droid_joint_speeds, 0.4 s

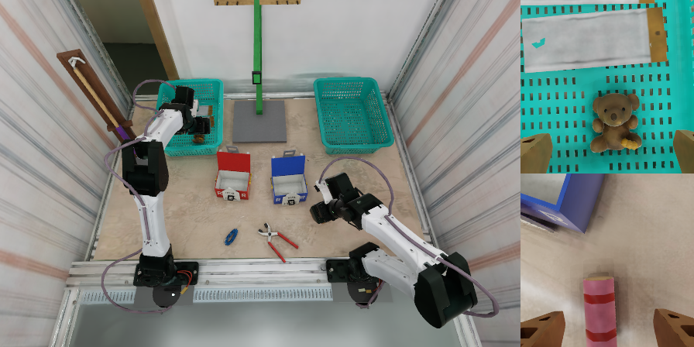R joints 26 55 28 -38 -1 1, 195 -212 54, 38 20 -91, 42 -91 -2, 57. L joints -7 125 102 -41 -3 -7, 528 255 72, 45 0 -90, 2 -100 1, 77. Camera -172 -3 950, 49 0 -87, -1 -100 -1

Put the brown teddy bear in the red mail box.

[0.09, 0.02, 0.02, -0.06, 0.02, 0.06, 0.40, 0.00, 0.11, 0.15, -0.08, 0.01, 0.00, 0.18]
